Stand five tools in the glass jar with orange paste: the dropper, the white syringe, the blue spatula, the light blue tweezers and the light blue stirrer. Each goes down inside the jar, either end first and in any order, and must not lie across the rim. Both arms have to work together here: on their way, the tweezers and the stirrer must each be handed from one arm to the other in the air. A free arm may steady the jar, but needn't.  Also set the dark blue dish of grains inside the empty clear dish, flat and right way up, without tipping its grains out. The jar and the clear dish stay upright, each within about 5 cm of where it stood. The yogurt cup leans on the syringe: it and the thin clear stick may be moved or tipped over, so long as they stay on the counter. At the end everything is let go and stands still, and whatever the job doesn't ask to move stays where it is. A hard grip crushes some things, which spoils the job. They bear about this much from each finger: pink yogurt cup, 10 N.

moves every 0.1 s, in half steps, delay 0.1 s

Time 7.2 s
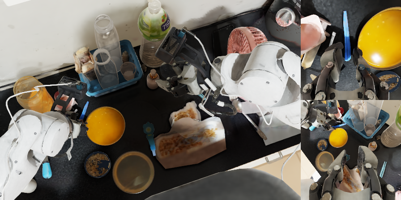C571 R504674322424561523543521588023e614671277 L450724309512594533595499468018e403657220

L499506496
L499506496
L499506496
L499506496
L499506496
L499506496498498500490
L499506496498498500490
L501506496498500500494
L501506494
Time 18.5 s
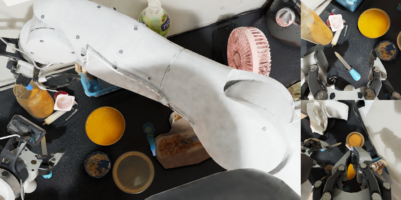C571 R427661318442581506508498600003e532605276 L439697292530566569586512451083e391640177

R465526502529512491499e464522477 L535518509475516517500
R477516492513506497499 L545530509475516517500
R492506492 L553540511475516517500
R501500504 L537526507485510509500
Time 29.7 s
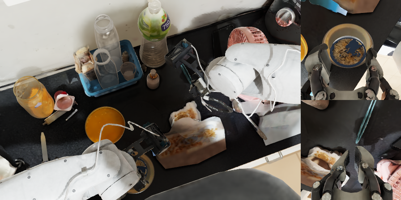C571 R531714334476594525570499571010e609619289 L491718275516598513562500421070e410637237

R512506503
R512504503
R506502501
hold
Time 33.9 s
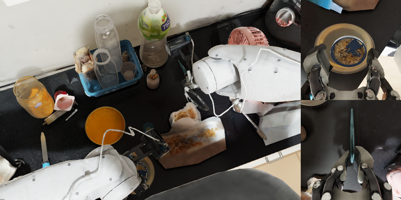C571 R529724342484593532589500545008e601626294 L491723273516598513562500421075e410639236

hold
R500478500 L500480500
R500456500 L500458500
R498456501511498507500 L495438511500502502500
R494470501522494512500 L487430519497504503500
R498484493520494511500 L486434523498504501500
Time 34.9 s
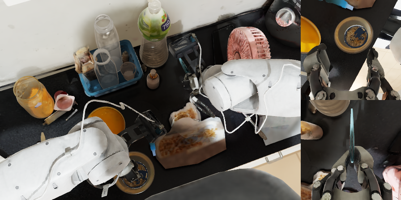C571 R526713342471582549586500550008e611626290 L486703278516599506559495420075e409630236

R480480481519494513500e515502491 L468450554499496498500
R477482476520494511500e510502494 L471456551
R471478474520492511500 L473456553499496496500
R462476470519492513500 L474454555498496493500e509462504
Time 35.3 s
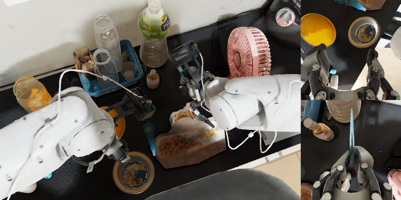C571 R522709339462571559584500554008e614627288 L481694288518598504560492421075e410623236

R462478470518492513500 L476456556499494494500e513458505
R454476468518492513500 L473456559501494496500
R446472466518492513500 L477458558499494494500
R443472463518490513500 L480458557498494491500
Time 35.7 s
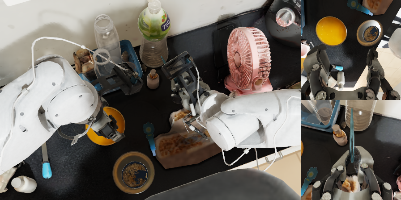C571 R513703334453558567581499558007e613630289 L476686299523597503562488422075e412618238

R442472467518490513500e467506519 L484458556498494489500e521472513
R440472469518490513500e459504523 L485456560499494487500e527468515
R442472469518492511500 L481458559500494490500
R441474473518492511500 L483460560499490485500
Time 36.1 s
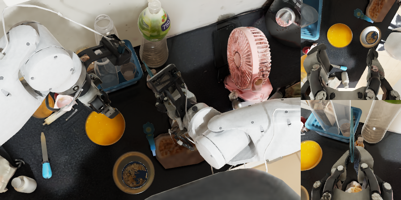C571 R502696328444543571578498563007e607632292 L474677309531595501563481425075e416614241

R440476475520490511500 L492460560497490481500
R450482484518492509500 L493466552498492483500e532492520
R458492486518492509500 L500482535498492481500e520492511
R462494489520492509500 L498492524500492484500
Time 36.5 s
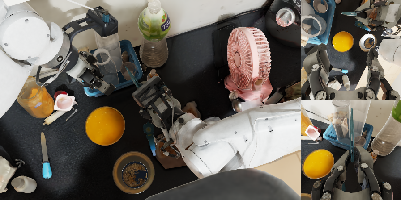C571 R491691324437528572574495567007e599636296 L473670320544590501563470428075e422614245

R469500490517494506500 L498498518499494485500
R479500493511496505500 L502500511498496489500
R483502494511496505500 L501500504
R483504494511496505500 Le506482499
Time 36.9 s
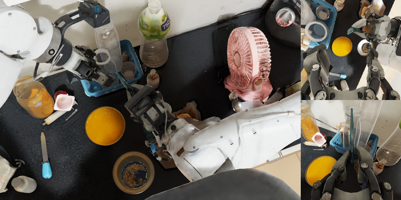C571 R485690322433516572572492569007e592638298 L473669323551586503563464431075e423615245

R485506494510498502500e472502505 Le509476498
R487504495510498502500e472498505 L493500502
R487500495510496502500 L496500501
R488502497508498502500
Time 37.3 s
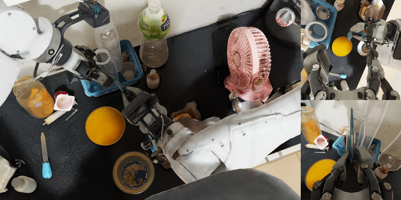C571 R482690321431509572571489570007e587639298 L473669323551586503563464431075e423613245

R487502495508498502500
R491502496506498501500 Le508478500
R498504500 Le508480500
L496500501
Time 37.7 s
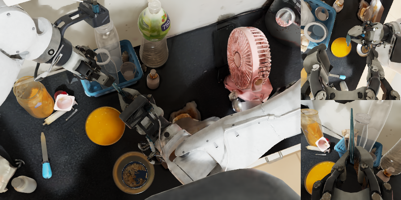C571 R480690321430504571570487570007e585640299 L473669323551586503563464431075e424611245

hold
hold
hold
hold
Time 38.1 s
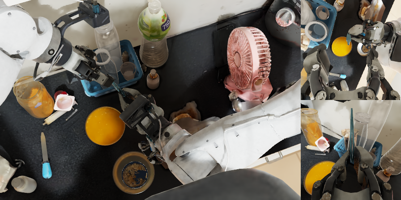C571 R480690321430504571570486570007e585640299 L473669323551586502563464431075e424611245

hold
hold
hold
hold
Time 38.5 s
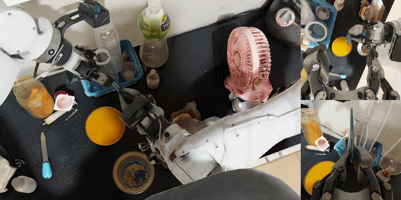C571 R480690321430504571570486570007e585640299 L473669323551586502563464431075e424610245

L506508499500500498460
L513514497500500498460
L509514496498502500460
L505514497498500501479
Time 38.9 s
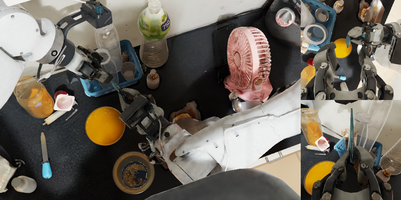C571 R480690321430504571570486570007e585640299 L475670323552585503563464431037e424610245

L506516499500500502491e506494501
L507516498
L507514498
L507512498
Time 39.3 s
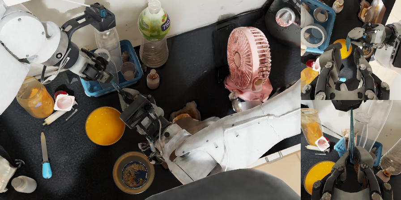C571 R480690321430504571570486570007e585640299 L476672323552585503563464431022e425610246

L507514498
L507514498
L505510497
L502506499
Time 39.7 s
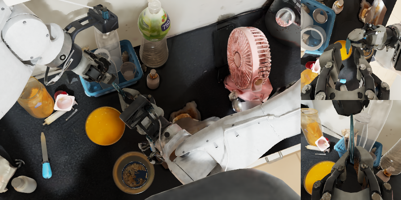C571 R480690321430504571570486570007e585640299 L477674323552586503563464431022e426611246

L500504498
L499504498
L498504500
hold
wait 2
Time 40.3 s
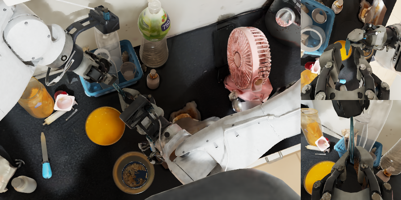C571 R480690321430504571570486570007e585640299 L477675323552586503563464431022e426611246

hold
L500500500500500500477
L500500500500500500477
L500500500500500500489
hold
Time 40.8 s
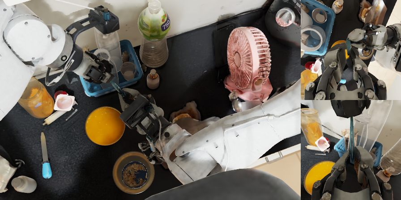C571 R480690321430504571570486570008e585640299 L477675323552586503563464431004e426611246

hold
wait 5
R500500500500500500517
R500500500500500500517
R500500500500500500512
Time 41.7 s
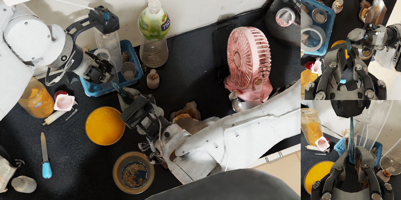C571 R480690321430504571570486570016e585640299 L477675323552586503563464431004e426611246

hold
hold
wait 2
R512498486 L491482502
R523498475 L484464506501498502497
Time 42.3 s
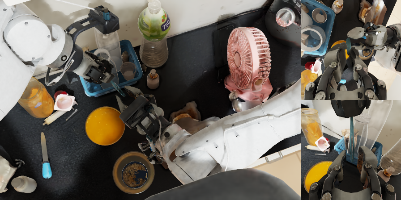C571 R481690321430504571570487570023e584640299 L477675322552586502563464431004e425610246

R526498471491504496500 L461456507507494512497
R525498475483508492500 L444454503511492521497
R513490479489506495500 L451466500510494519497
R508494485487506495500 L450476496508496516497
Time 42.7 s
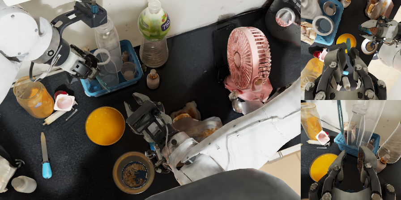C571 R486690316434513574573490567023e582632299 L468666323542590509569475432004e423605242

R509498488480510491500 L436482491508496518497
R506492491482510491500e482454498 L434482492506496518497
R502490490483508494500 L436482491506498518497
R506494491481510493500 L431486487505498520497
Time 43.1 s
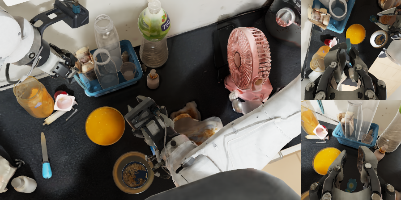C571 R488692314440527576577494563023e580626299 L457664322531594513573485433004e420600238

R508496492481510493500e489458493 L433484488505498520497
R508494492482510491500e483450492 L434488492508498518497e489474470
R508494492480510491500 L429488495510498517497e485476468
R506494491481510493500 L431490495511498515497
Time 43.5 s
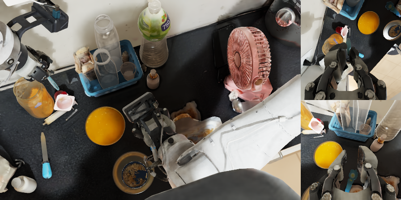C571 R491693312449543575582498557023e578618298 L443662320518597518575499433004e417596232

R508498494481512493500e484454488 L435498498512498509497
R510504492480512491500e478442482 L434508500514498503497
R507496498485510492500 L438510499512498501497
R511502497480512491500 L469504499
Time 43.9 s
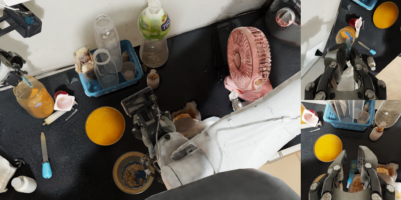C571 R493694310459557571587501549023e576610295 L429663320512596527575509435004e412596226

R515510491472516489500e486452480 L494500499
R512514493472518489500e475446475
R512516495474518488500
R507534487472518487500
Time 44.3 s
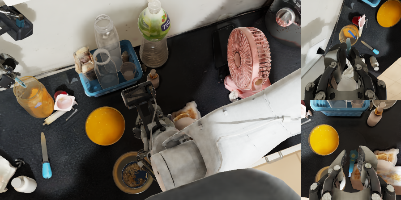C571 R496698308473574561592503538023e572603292 L426663320511595528576510435004e410596225

R498546481472518489500e451486488
R494554466473516491500e438482483
R495542468480512491500
R496536466483508492500
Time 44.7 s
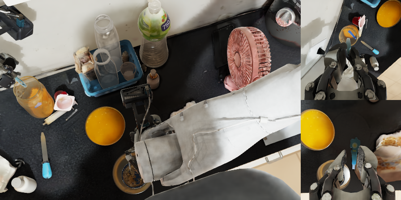C571 R497708302485587547597502526023e564601290 L427663320512595528575510435004e410596225

R497524477489506495500e461482482
R505512479490504498500e469466474
R514502487493504496500
R514504483491504496500
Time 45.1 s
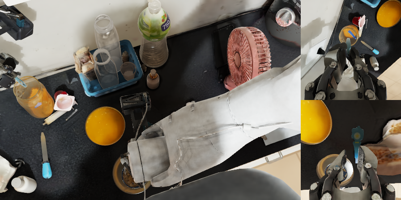C571 R497712297490591539598501521023e558599288 L427663320512595529575510435004e410596225

R513504481490502498500e490478483
R510502484494502499500e485472478
R510500494497502497500
R508502492
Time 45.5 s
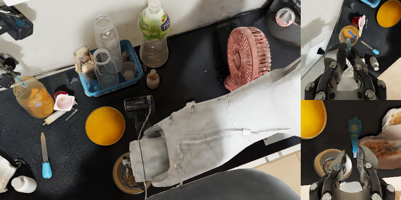C571 R499713293492594534598501519023e557596285 L426663320512595529575510435004e410596225

R508502492497502497500e491484485
R509502488495502497500e488482483
R505500495
hold
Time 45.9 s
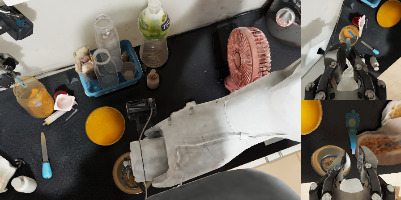C571 R501714291494595531598500518023e555594283 L426663320512595529575510435004e410596225

hold
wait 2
R503508497 L501530504
R503518495 L502560511
R505520495 L503564505
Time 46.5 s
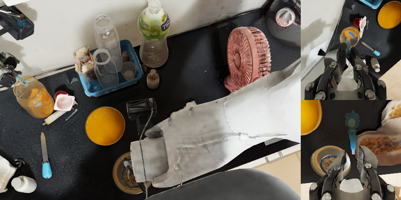C571 R501715291494595531598500518023e554594283 L427666321512595530575511435004e410597225

R502526500 L504558501
R501534506e479514501 L501558502
R501524504e482508498 L500542500
R501514504 L500538498
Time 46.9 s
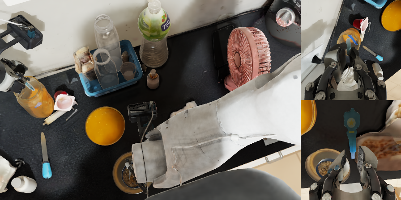C571 R501720291494595531598500518023e552597284 L427677322512595529575511435004e409601227

R497512503 L501538502e494526509
R500512502 L502536500e494526509
R500506502 L504528499
L502524500
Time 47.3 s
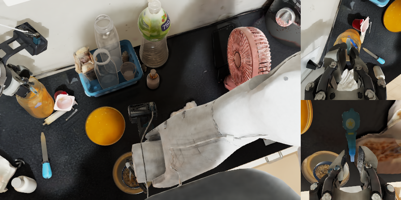C571 R501722291495595531598500518023e550598284 L427683322511595529575511435004e409605229

L500524500
L500520500
L500518500
L500516500
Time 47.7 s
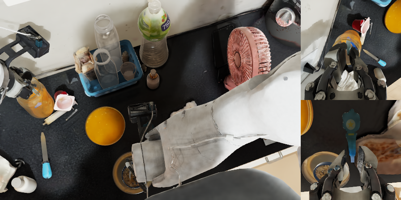C571 R501722292495595531598500518023e550598284 L427686322512595529575510435004e408606229

L500518500
L500518502
L500514500
L498508500
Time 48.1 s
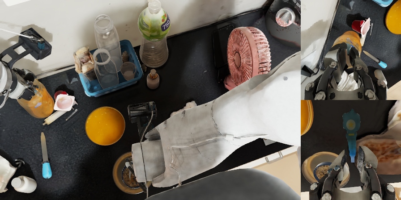C571 R501722292495595531598500518023e550598284 L427689323512595529575510435004e409607230

L498504500
hold
hold
hold
hold
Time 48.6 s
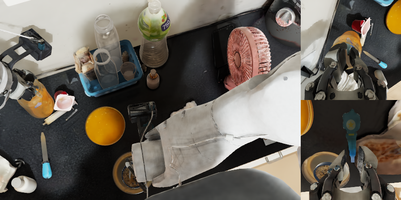C571 R501722292495595531598500518023e550598284 L427690323512595529575510435004e409607230

hold
hold
R500500498498502500484 L500500500498500501514
R500500498498502500484 L500500500498500501507
R500500498500500502490
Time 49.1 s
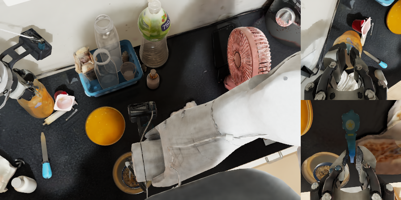C571 R501722292495595531598500517013e550598284 L427690323511595528575510435009e409607231

R500500500
hold
hold
hold
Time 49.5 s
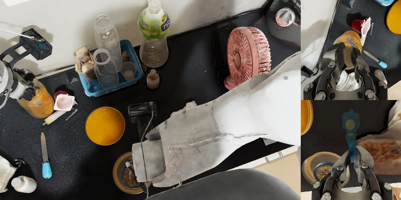C571 R501722292494595531598500518008e551598284 L427690323511595528575510435011e409607231

R500478500 L500478500
R500454500 L500458498
R487436503505484503500 L509442496501500488500
R481432503509468506500 L521438491498500475500
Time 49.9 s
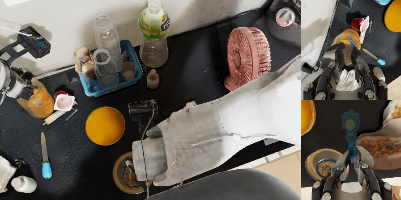C571 R501717292494595531598500519008e553594283 L428685322513596526575508435011e409606230

R477446503510466511500 L535460484490498473500
R474460504511468513500e522468479 L552482482484498473500
R476472504513468515500e515474481 L563498476477498476500
R481476510515470516500 L564504474474498479500e514522528
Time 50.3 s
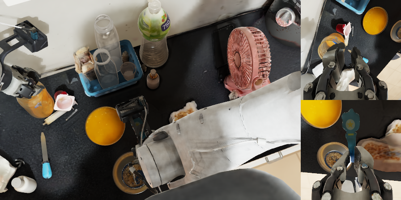C571 R496707292478591534590506543008e559588280 L437679317531593517576486436011e409606230

R487482509517472516500 L563500478474498479500e516522529
R487482509518472519500 L564496481475496477500
R491484510518474519500 L553496484477492478500
R493484513518478519500 L547496485479492476500
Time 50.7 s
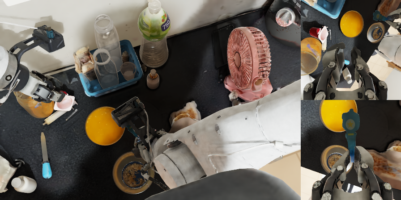C571 R492703294459583538578510562008e563585278 L450678312546589501573462443011e412610235

R491486512520480519500 L536498488484490473500
R488486514521480522500 L531502493486486472500
R486490513521482522500 L513504497492490484500
R485492513521484522500 Le507492504
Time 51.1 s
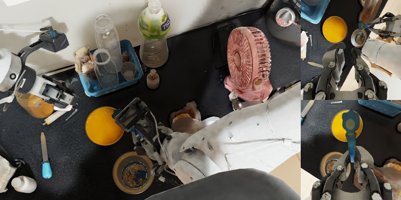C571 R489699297440568543565510575008e565587280 L457678310562579495568443454011e412614237

R475494510523488522500 Le509482504
R467496510525490523500 L495498503
R452500511525494523500 L498498501
R450504510521496522500
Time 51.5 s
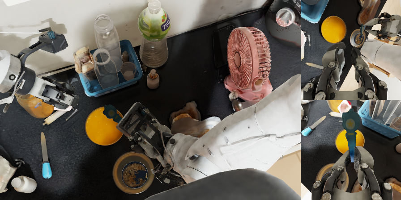C571 R483696301426548548557506582008e560593284 L457678310563578495568442455011e413613237

R462506503513496514500
R468506503510500509500 Le509486504
R468502503510502511500 Le511484505
R469504499506500510500
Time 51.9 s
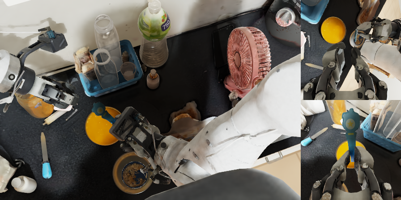C571 R475697302422534552556503583008e554602288 L457678310563578495568442455011e413612237

R475502500505500505500
R479500501505500505500
R482498500505500505500
R484500498505500505500
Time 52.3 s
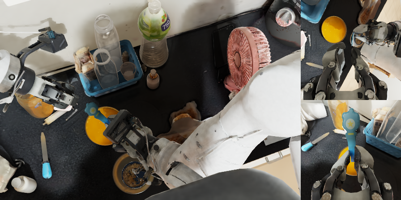C571 R471697303421529554557502582008e551607289 L457678310562578495568442455011e414611237

R484500498505500505500 Le511486505
R484502500 Le513486505
R485500501503500503500
R490498500
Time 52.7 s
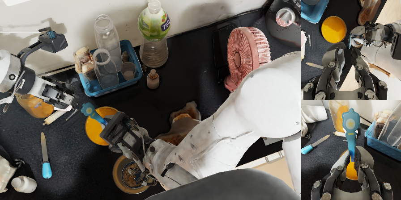C571 R468697303420525555557501582008e548609289 L457678310562578495568443455011e415609238

R497498497
R497496497
R497496497
R499498498
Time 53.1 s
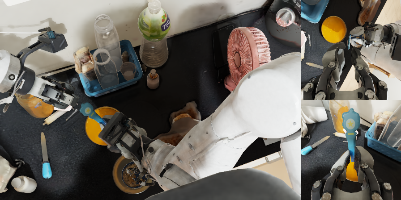C571 R468697303420525555557501582008e548610289 L457678310563578495568442455011e415609238

R498498500
hold
hold
L510504500500502500513
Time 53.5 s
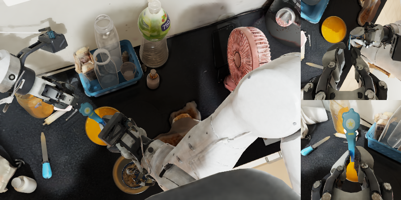C571 R468697303420525555557501582008e548610289 L457678310563578495568442455011e415609238

L518510500500502500513
L515508499500500500509
L509512498
L507514498
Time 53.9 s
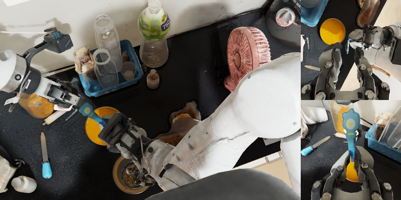C571 R468697303420525555557501582008e548610289 L460679310563578495568443454023e416609238

L509514498
L509514496
L509514496
L507514498
